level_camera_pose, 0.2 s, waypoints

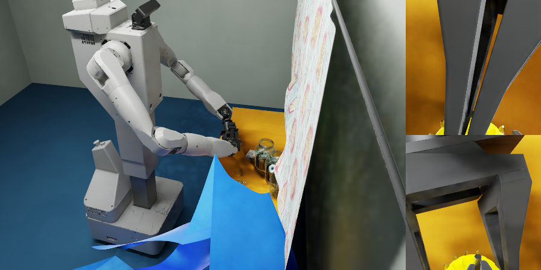R 170 1199 1681, 14 42 90, 99 0 -15, 3. L 168 1229 1688, 14 51 -85, -99 0 -16, 45. Base. Camera 1303, 0 56 83, 100 0 0
R542800670514542590599500485003 L542807672514551415401500484045 B500500500

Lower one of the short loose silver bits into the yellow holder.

R542801670513543590599500485000 L542807672514551415401500484035
